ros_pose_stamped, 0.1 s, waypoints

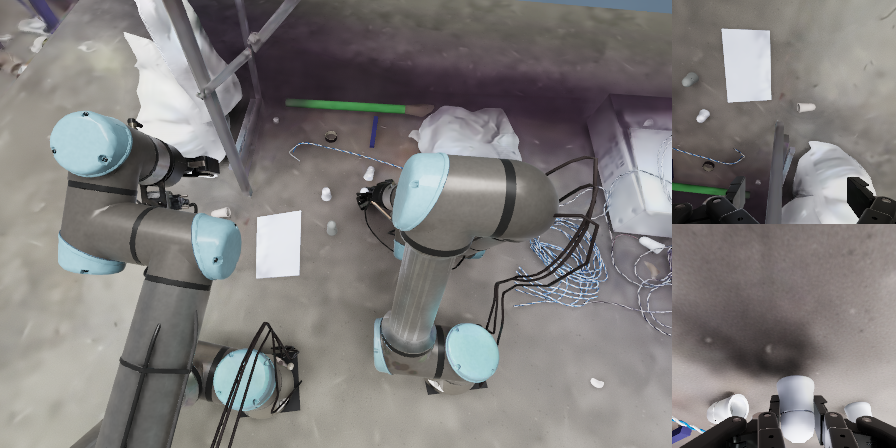R 527 -94 44, 59 36 -73, -52 86 0, 31. L 374 304 428, 50 1 -87, 1 100 1, 88. Camera -86 40 1007, 47 -3 -88, -11 -99 -2
right_pose: {position: {x: 0.5274, y: -0.0943, z: 0.0437}, orientation: {x: -0.248, y: 0.895, z: 0.100, w: 0.356}}
right_gripper: {position: 0.0305}
left_pose: {position: {x: 0.3738, y: 0.3039, z: 0.4277}, orientation: {x: 0.006, y: 0.966, z: 0.005, w: 0.259}}
left_gripper: {position: 0.0876}

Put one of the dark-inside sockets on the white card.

right_pose: {position: {x: 0.5279, y: -0.0893, z: 0.0687}, orientation: {x: -0.273, y: 0.941, z: 0.050, w: 0.194}}
right_gripper: {position: 0.0004}
